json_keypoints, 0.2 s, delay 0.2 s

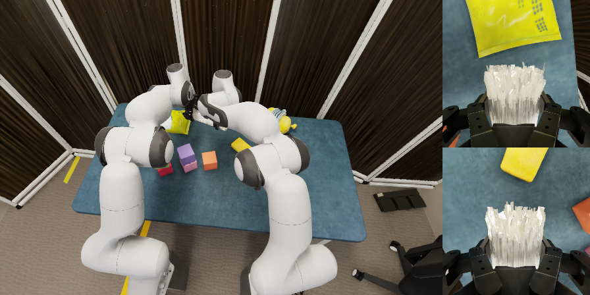R 685 25 140, 2 4 -100, -95 30 -1, 58. L 729 165 143, 9 -16 -98, 95 -30 13, 57. Camera -86 -36 1099, 54 4 -84, 8 -100 1
{"right": {"points": [681.8, 20.6, 259.5, 722.0, 13.2, 140.0, 647.2, 37.0, 139.2]}, "left": {"points": [718.0, 184.2, 260.9, 765.3, 153.8, 148.1, 692.3, 176.8, 137.7]}}

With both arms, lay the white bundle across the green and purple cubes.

{"right": {"points": [628.3, 50.2, 294.9, 647.5, 51.2, 174.9, 609.1, 56.8, 175.1]}, "left": {"points": [635.2, 218.4, 294.1, 667.6, 197.5, 178.9, 631.0, 202.0, 173.8]}}
